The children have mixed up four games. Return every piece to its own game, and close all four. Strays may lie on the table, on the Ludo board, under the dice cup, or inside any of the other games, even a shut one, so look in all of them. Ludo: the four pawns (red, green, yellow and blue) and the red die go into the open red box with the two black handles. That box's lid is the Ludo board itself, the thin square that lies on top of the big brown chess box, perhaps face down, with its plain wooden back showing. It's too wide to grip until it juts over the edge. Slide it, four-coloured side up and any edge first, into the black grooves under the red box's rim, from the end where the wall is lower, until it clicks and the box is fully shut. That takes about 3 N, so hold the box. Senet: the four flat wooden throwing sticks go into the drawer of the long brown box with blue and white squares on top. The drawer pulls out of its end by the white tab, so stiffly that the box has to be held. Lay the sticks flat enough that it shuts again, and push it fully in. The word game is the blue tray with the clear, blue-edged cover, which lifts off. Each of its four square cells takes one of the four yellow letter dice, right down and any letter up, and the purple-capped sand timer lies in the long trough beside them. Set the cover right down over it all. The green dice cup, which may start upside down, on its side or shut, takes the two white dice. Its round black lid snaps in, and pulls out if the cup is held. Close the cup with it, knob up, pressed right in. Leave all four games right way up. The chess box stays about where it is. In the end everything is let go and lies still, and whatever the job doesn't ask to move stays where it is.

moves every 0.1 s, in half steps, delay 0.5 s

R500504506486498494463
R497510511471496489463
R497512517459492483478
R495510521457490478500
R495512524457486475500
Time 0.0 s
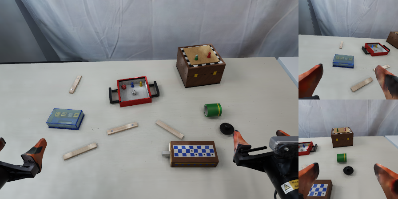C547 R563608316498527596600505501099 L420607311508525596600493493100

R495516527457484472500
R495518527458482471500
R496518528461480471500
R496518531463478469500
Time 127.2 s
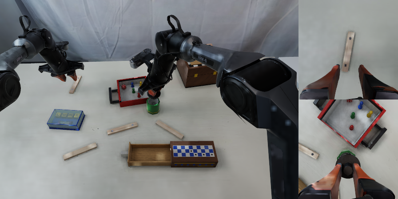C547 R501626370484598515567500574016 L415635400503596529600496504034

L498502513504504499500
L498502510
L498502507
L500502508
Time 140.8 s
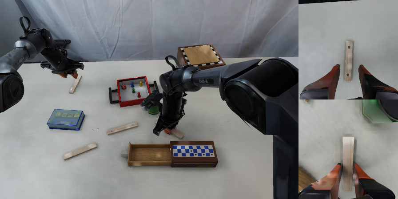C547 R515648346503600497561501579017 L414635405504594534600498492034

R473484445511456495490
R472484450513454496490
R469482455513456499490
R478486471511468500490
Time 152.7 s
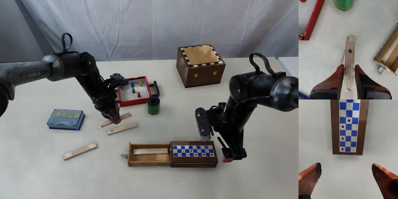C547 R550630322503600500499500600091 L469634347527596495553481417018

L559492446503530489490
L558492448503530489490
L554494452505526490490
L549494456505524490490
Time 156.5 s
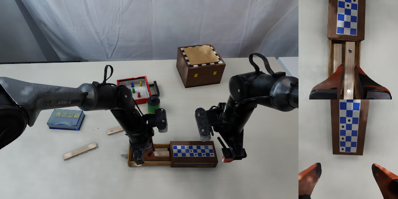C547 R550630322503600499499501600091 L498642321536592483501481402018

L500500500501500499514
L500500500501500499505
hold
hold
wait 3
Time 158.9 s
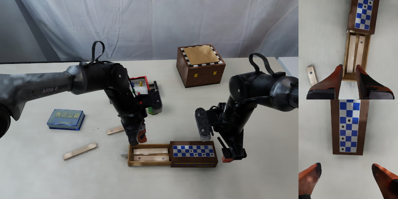C547 R550630322503600499499501600091 L490630331527596491512487402023

L462510536501488516511
L467508532502488514506
L469508529501488513500
L472506523503490511500
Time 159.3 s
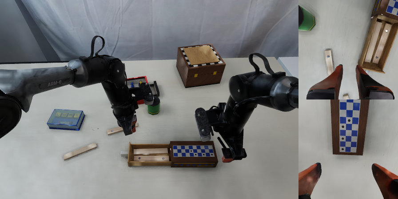C547 R550630322503600499499501600091 L481633341514599496524493403023

L474506522501492510500
L475506521501492510500
L477506522501492510500
L477506522500490508500
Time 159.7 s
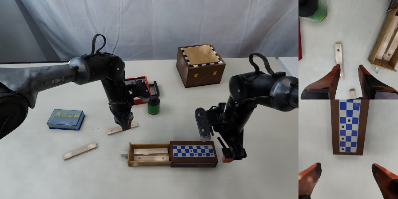C547 R550630322503600499499501600091 L476634346508600498529496404033

L480504516500492506500
L484504512500494506500
L487504510500496506500
L488504508498496504500
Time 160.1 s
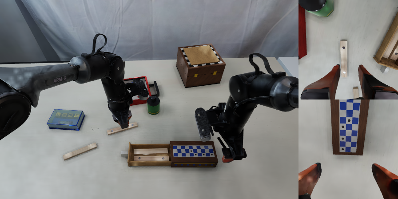C547 R550630322503600499499501600091 L474634348504600500532499405033

L490502507
L490502507
L491502505
L493502504
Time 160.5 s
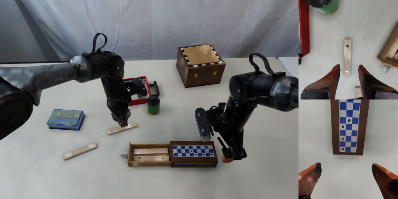C547 R550630322503600499499501600091 L473634349502600500533500406033

L496502501
hold
hold
hold
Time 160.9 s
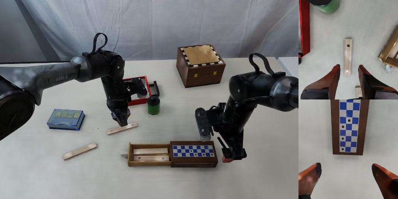C547 R550630322503600499499501600091 L472635350501600500534499406033

L499522501
L497540500
L497550500500498500500
L497544500
L500536500
L501530501
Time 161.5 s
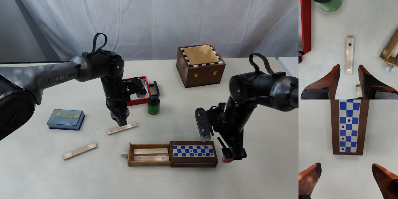C547 R550630322503600499499501600091 L471635350500600500535500406033

L501526501
L501524501
L500524500
L501522499
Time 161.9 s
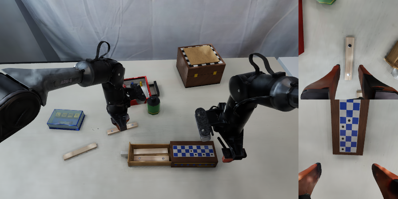C547 R550630322503600499499501600091 L471641350499600499535499407033

L501522499
L501518499
L501512499
L501508499
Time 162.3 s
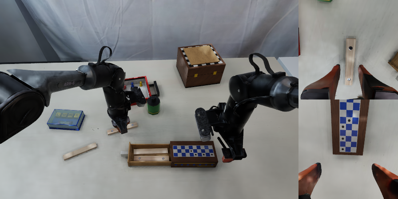C547 R550630322503600499499501600091 L471645350500600499536499407033

L500506497
L500506497
L501504499
hold
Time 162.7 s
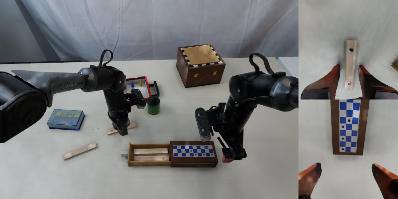C547 R550630322503600499499501600091 L470648350499600499536499407033

hold
hold
L501500499500500500467
L501500499500500500467
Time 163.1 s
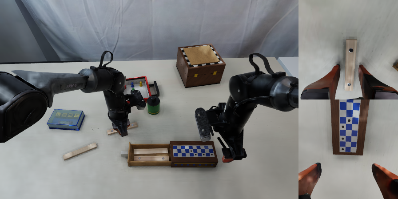C547 R550630322503600499499501600091 L470648350500600499536499407033

L501500499500500500482
L501500499500500500483
L500500500500500500483
L500500500500500500483
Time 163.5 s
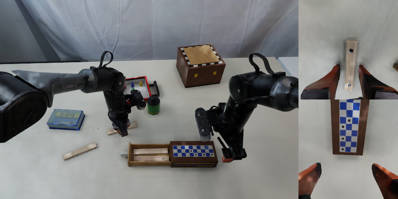C547 R550630322503600499499501600091 L470648350500600499536499407026

L500500500
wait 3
R501496501504512502500 L500470497
R504492504508522506500 L502440496
R504492504510524507500 L502438496
R504490507511526509500 L523440481504508502490
R504488510514530509500 L542448463507516504490
R504488513515530510500 L549454453508520506490
R504488513515532510500 L557462446511522506490
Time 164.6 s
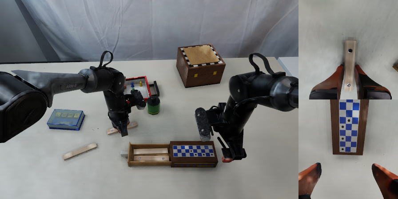C547 R550630322503600499502501600091 L470647350500600499536499407018

R505486511515532510500 L557470444513522505490
R505486511517532512500 L555478442513524505490
R505486514517532512500 L558480442514524503490
R505486514517532512500 L560480444516524502490
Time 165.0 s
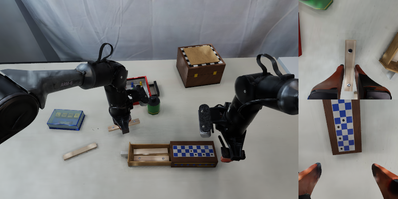C547 R551629321500600502515498599091 L474639347500600501532501405018

R505486514517532512500 L561478448517524500490
R504488510511524509500 L541482467513516499490
R504486513512528510500 L530502477511512497490
R505484514514532512500 L525520482509510497490
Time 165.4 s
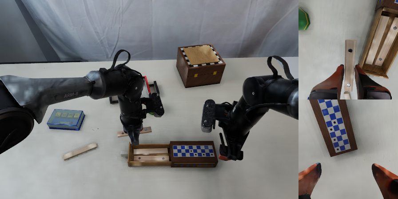C547 R551628322496600509532493595091 L484636337497600506518507402018

R505486514514528512500 L522520488509508497490
R507484513515532513500 L516510493507504499490
R508482514518538516500 L507504499
R508480517519544518500
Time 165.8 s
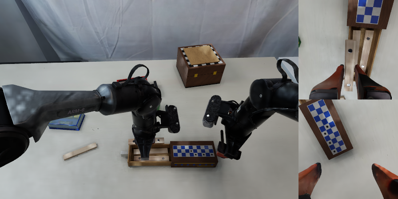C547 R552627323493599514546491588091 L493634328498599513506513401018

R509478519521546519500
R509476519519546520500
R509476519521546522500
R507482516515532516500
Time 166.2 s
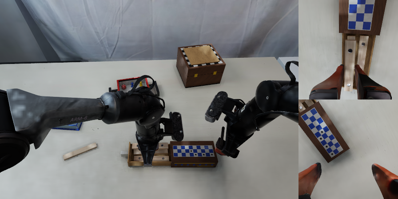C547 R552625324490597520560490580091 L496637326500599516503516401018

R508482514514530515500
R509480516515532516500
R508482514514530515500
R509482516515532516500
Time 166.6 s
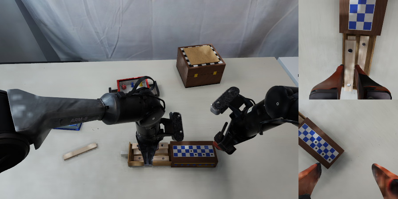C547 R553623325486594531578491562091 L496637326500599517503517401018

R509480516516534517500
R510482513515526513500
R508486512511516509500
R507490510508508503500
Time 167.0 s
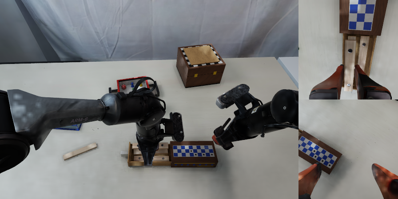C547 R553621326484592537588495548091 L496637327500599517503517402018

R505490509507506502500
R505492509508504500500
R505492509507504499500
R504494507506502500500
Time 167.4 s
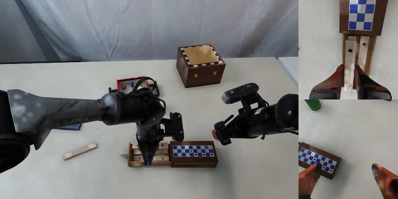C547 R553620327483589543594501534091 L496637327500599517502517402018

R503496503
hold
hold
hold
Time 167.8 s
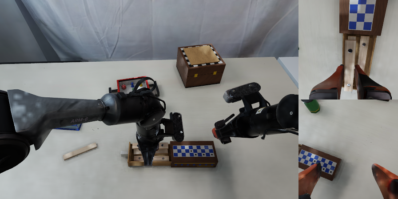C547 R553619328483588545595501533091 L496637326500599517502517402018

hold
L501506499500502494490
L501514499499504490490
L501514499499504490490
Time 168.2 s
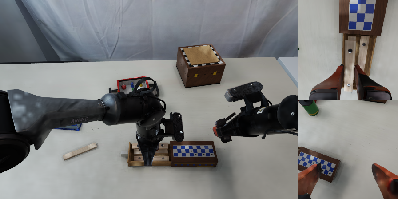C547 R554618328484587547595501531091 L496637326500599517502517402018

L501512499499502493490
L499508501
L497510503
L497510503
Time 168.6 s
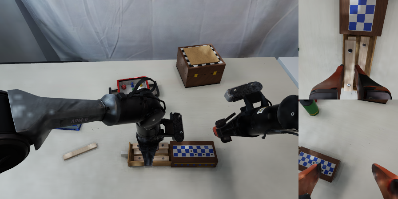C547 R554618328484587547595501532091 L496638326501598518502517402018

L496508501
L494506503
L493504501
L493504501
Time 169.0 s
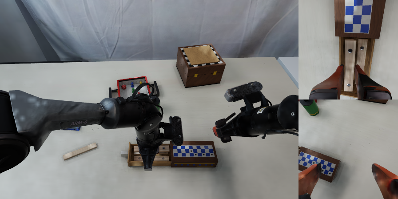C547 R554618328484587547595501532091 L497640326504598518501517402018

L493504501
L493504501
L496502501500500500514
L497502500500500500505
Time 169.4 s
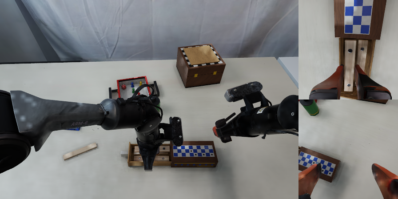C547 R554618328484587547595501532091 L497641326505598518501518402018

hold
hold
hold
hold
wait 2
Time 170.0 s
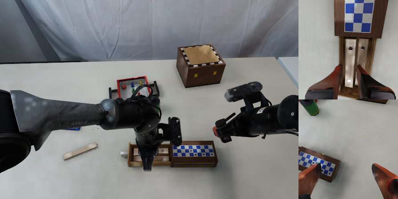C547 R554618328484587547595501532091 L496642326505598517502517402024

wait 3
L500466500
L500434500
L470420501494498500500
L441422501492496500500
L418456501489494500500
L410486498489492500500
L411506496487492501500
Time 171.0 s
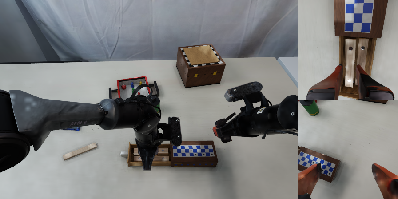C547 R554618328484587547595501532091 L496640326505598518501518402023

L415510498489490497500
L419508502492488494500
L422506502493486493500
L424506504495484491511
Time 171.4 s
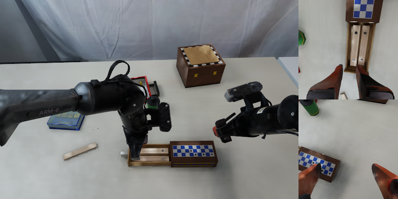C547 R554618328484587547595501532091 L487629327506599514505514401023

L421506503495482491511
L421506503495480491506
L421506503497478491500
L426506504499478490500
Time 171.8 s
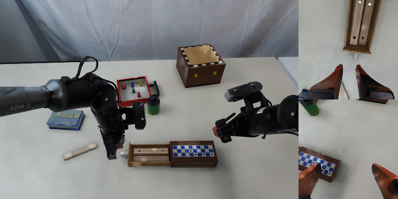C547 R554618328484587547595501532091 L472631327505600508512507401023

L435504504500480492500
L449504504499484493500
L459502503500486494500
L466502502500488494500
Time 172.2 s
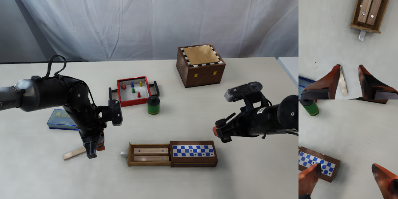C547 R554618328484587547595501532091 L458633327509599505523503403033

L470500501502490496500
L476500501502492496500
L482500501500492497500
L484500501500492497500
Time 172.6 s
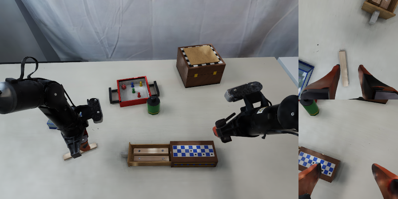C547 R554618328484587547595501532091 L446634327513599505535501406033

L484500501500494497500
L484500501500494497500
L486500500500494497500
L493498498
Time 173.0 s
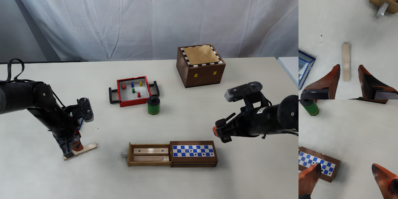C547 R554618328484587547595501532091 L441635327514599506540500408033

hold
hold
hold
hold
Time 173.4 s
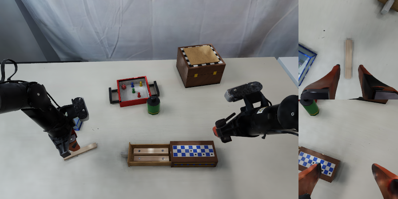C547 R554618328484587547595501532091 L438635327515599507544499410033

L501518501
L503536503
L503548503
L503548503
L504542502
L504528502
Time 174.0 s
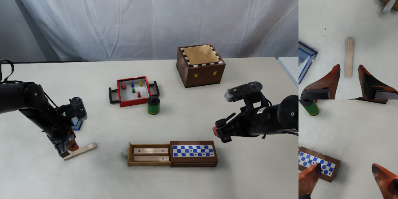C547 R554618328484587547595501532091 L438635327516598507545499411033

L504522502
L503522500
L504524499
L503524497
